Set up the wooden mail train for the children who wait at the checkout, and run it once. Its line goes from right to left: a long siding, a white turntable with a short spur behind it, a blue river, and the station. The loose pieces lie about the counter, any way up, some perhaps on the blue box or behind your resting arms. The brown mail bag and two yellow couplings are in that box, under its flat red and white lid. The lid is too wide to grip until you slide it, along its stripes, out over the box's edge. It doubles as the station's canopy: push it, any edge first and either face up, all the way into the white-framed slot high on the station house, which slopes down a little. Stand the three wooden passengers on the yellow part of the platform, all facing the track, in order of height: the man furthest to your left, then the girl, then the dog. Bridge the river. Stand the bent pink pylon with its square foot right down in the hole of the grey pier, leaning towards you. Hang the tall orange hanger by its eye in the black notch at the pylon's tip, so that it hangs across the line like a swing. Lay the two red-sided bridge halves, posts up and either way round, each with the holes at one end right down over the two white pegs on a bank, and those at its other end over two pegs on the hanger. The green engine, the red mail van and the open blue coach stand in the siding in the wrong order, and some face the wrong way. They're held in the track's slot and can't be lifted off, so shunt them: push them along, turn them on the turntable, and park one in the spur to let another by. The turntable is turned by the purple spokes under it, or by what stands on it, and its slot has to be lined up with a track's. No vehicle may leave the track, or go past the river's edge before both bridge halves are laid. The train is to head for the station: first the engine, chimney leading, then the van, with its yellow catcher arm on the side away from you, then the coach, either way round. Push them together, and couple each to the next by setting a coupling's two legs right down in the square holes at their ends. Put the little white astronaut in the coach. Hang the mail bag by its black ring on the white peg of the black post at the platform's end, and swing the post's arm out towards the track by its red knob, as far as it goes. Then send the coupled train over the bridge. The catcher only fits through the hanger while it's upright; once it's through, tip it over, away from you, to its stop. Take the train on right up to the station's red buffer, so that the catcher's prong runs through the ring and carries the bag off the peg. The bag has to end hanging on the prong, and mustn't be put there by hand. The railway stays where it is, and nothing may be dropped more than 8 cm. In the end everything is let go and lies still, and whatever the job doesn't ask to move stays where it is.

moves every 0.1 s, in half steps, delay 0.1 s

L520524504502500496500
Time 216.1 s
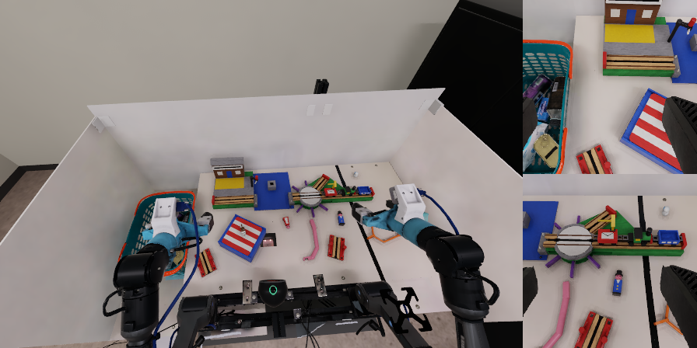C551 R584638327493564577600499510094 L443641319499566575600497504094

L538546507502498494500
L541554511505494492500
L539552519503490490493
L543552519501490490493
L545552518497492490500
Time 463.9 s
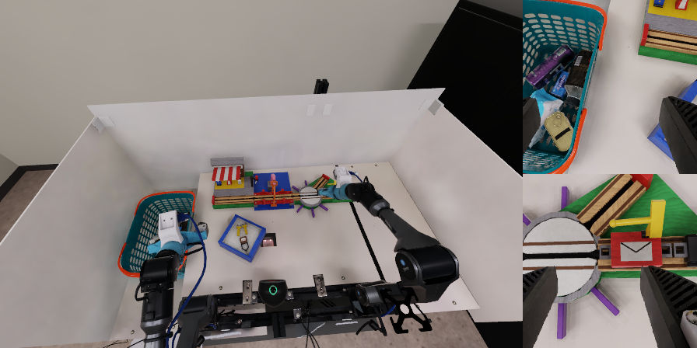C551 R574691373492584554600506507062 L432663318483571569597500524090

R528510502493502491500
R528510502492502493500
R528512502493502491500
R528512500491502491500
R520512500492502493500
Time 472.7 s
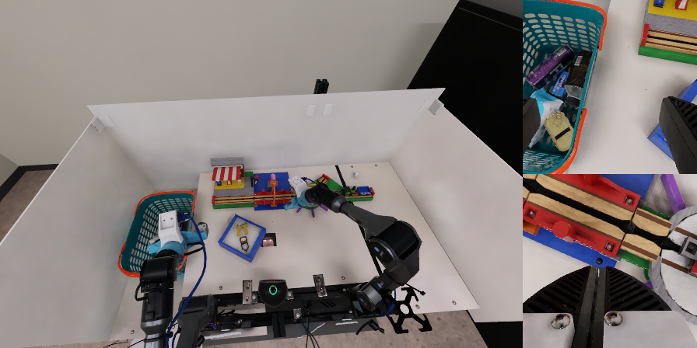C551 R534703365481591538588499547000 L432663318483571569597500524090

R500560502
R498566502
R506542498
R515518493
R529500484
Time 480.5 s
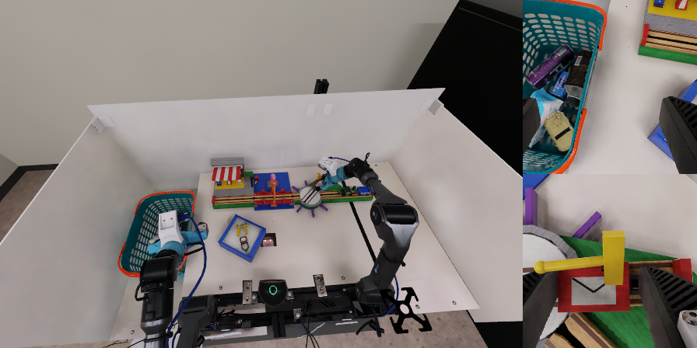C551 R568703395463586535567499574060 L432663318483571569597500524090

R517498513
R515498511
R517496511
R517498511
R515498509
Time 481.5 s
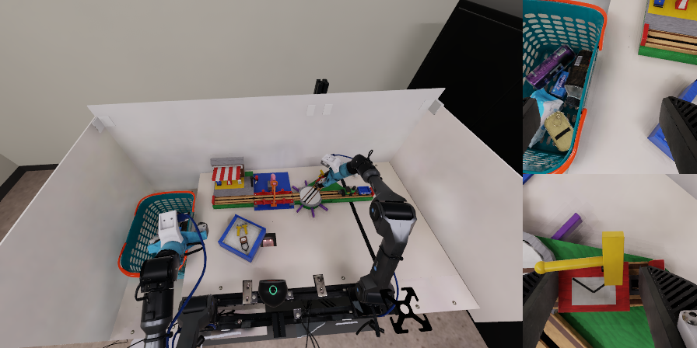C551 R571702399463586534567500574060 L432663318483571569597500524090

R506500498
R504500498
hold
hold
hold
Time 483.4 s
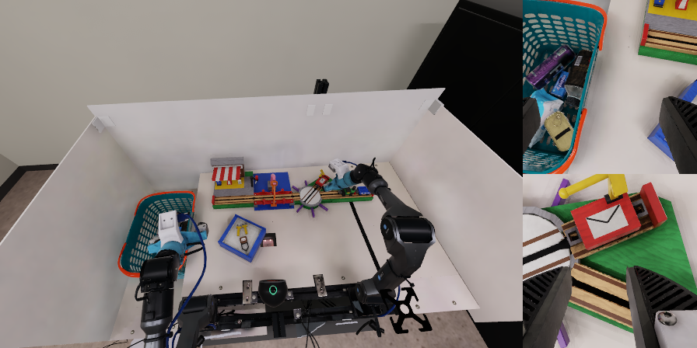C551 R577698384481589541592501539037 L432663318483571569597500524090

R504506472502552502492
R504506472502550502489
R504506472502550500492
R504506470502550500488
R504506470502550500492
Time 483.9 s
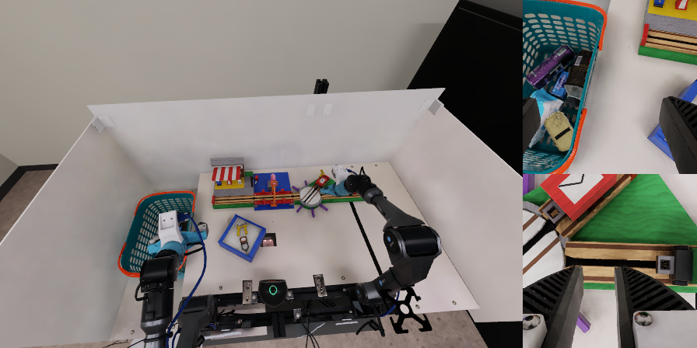C551 R579700376498590543600500505019 L432663318483571569597500524090

R501502482502534502500
R499502484502530502493
R499504482502526500493
R500506476500528502500
R500504480500520500500
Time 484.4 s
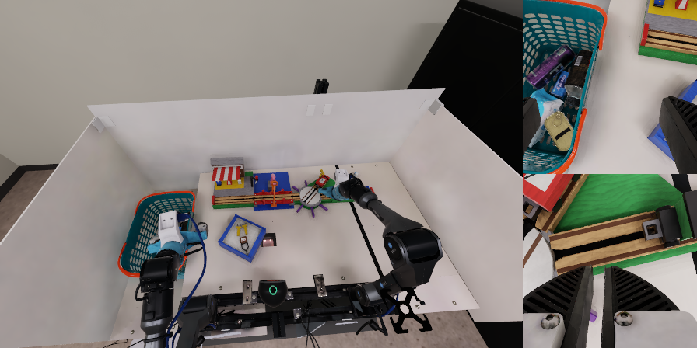C551 R580701373507590543599500483008 L432663318483571569597500524090

R499504482500518500493
R499504482498518500493
R500506480498522502500
R502506478498522500500
R500506480498518500500
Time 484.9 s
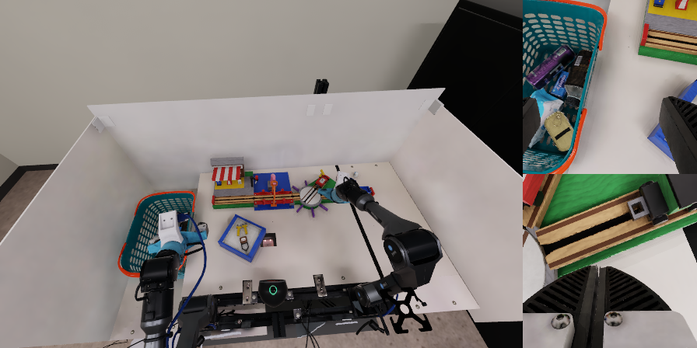C551 R580702370514590540594500467000 L432663318483571569597500524090

R499504486500510500500
R499502492
R498500494
R498500496
R498500496
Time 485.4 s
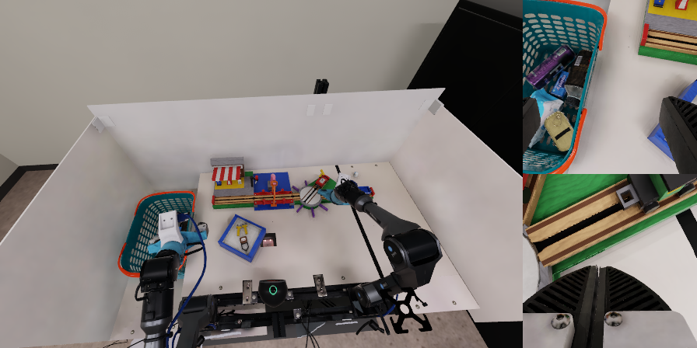C551 R581702368516591539593500463000 L432663318483571569597500524090

R496500496
hold
hold
hold
hold
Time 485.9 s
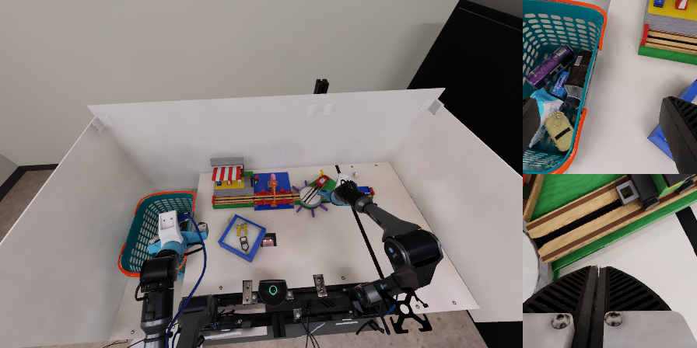C551 R580702367516591539593499463000 L432663318483571569597500524090

R500522502
R498546502
R498564504
R496572504
R490550497
R485526493
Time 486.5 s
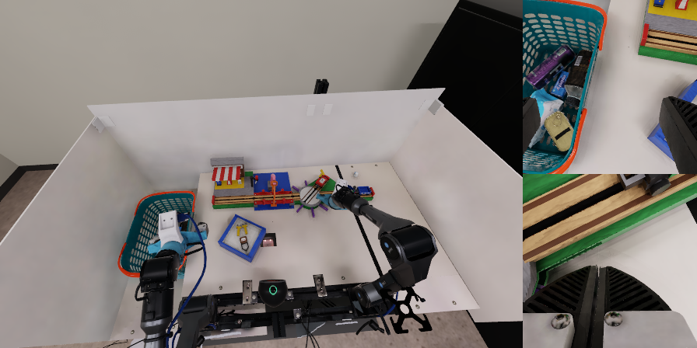C551 R580712367517590540593499463000 L432663318483571569597500524090

R471510482
R462506471
R457504466
R458504469
R466504473
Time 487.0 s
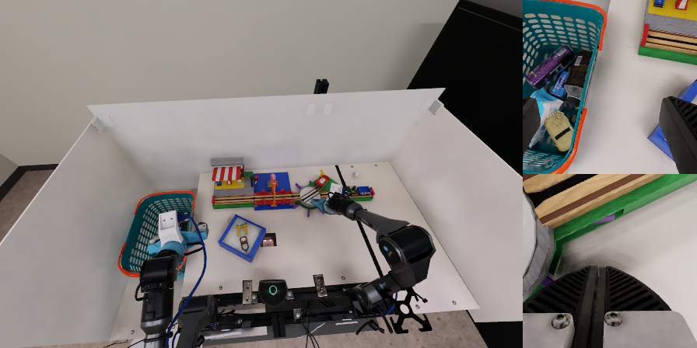C551 R572713363515590541593501464000 L432663318483571569597500524090

R474504480
R481504484
R485504487
R493504489
R493504491
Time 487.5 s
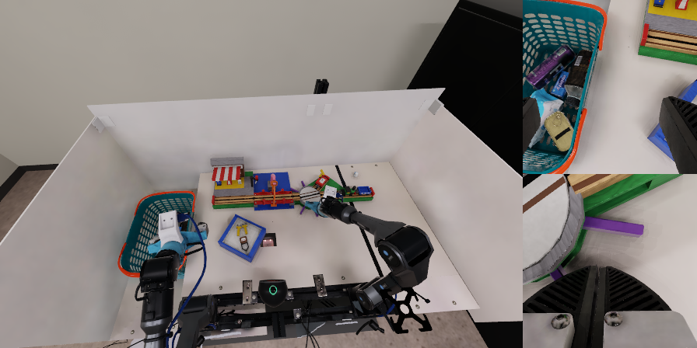C551 R567713360515590542593501464000 L432663318483571569597500524090

R493504491
R494504494
R492504495
R490504495
R492504497
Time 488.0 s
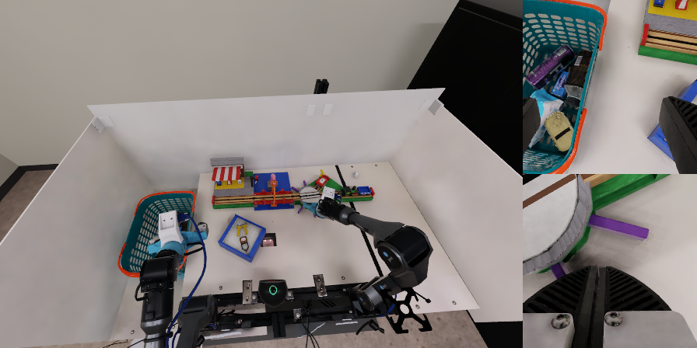C551 R565713359515590542593501464000 L432663318483571569597500524090

R498504500
R502504500
R502504500
R502504500
R502504500
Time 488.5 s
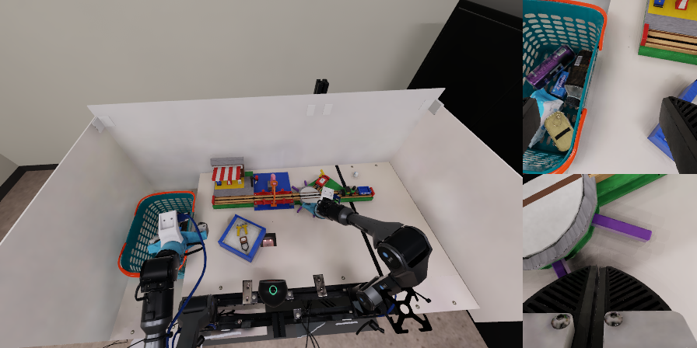C551 R564713359515590541593501464000 L432663318483571569597500524090

hold
hold
hold
hold
hold
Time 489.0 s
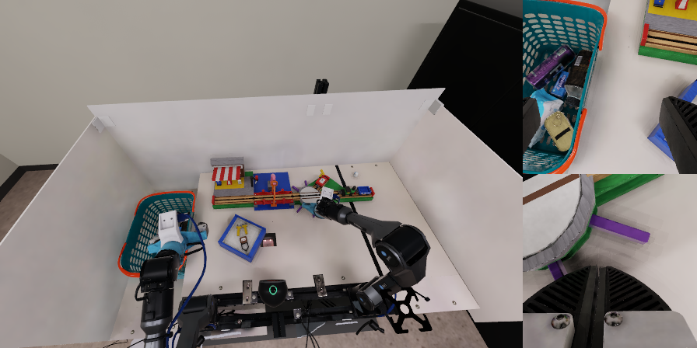C551 R564713359516590540593500463000 L432663318483571569597500524090

R506474500
R512448501
R533426511500494502515
R551418520500488502515
R570422530500480500530
R576426534500476498522
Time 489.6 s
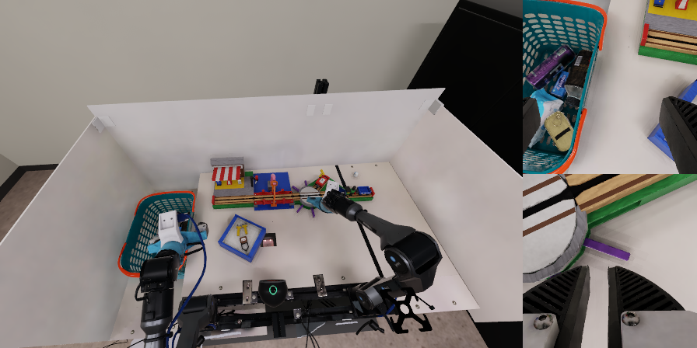C551 R571702362514590540595499468023 L432663318483571569597500524090

R576438534500474498528
R571446536502472500518
R564456531502476500509
R564464533502474500507
R566472533502474500507
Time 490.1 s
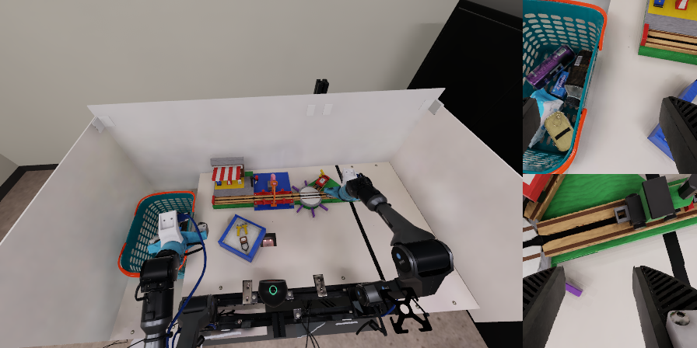C551 R586692369508591541599499484053 L432663318483571569597500524090

R562480533502476500500
R542488523502482500500
R534492521502486500500
R533494519502488502500
R531496518502488502500
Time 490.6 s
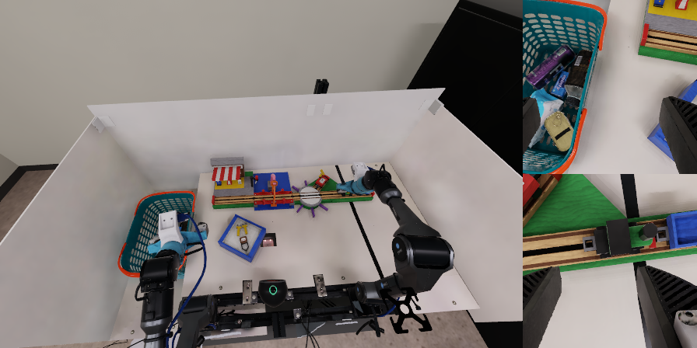C551 R596690374503591541600498497057 L432663318483571569597500524090

R529496516502490500500
R523494516502490500500
R519494514504492500500
R517494513504494502500
R517494511504496502500
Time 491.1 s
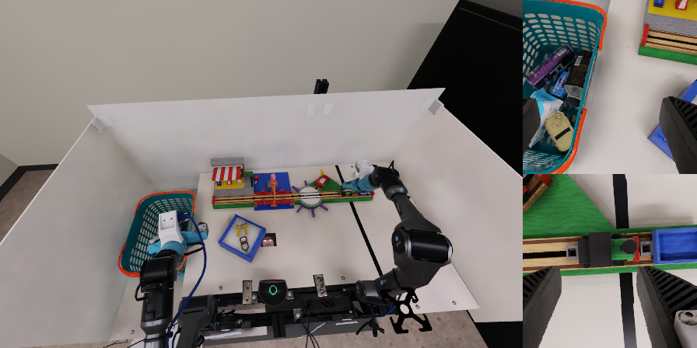C551 R601690376500591541600498503057 L432663318483571569597500524090

R517492513504496500500
R515494511502496500500
R509494507
R506494504
R504494504
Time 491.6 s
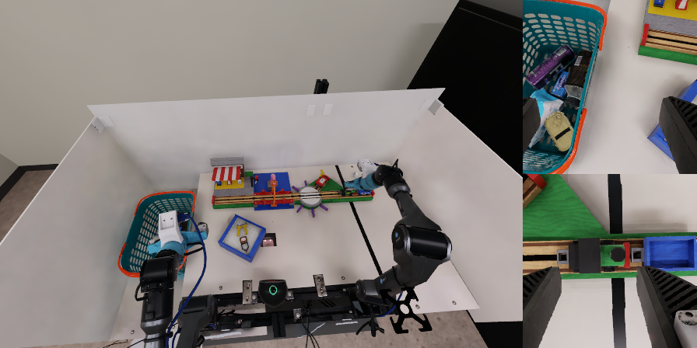C551 R603690377499591541600498506057 L432663318483571569597500524090

R504494504
R502494504
R502494504
R502494504
R502494504
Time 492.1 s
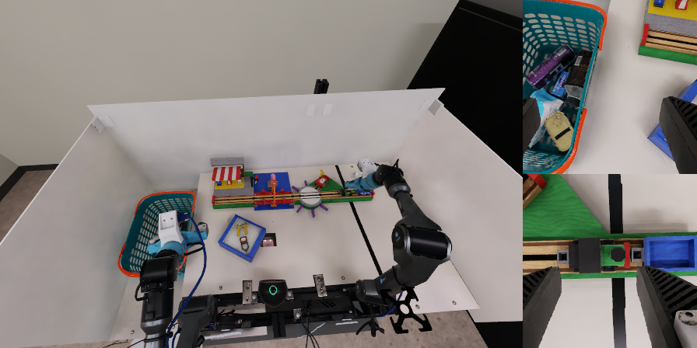C551 R603690377499591541600499506057 L432663318483571569597500524090

R502496502
R502496502
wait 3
R497522516
R494546530
R496552530
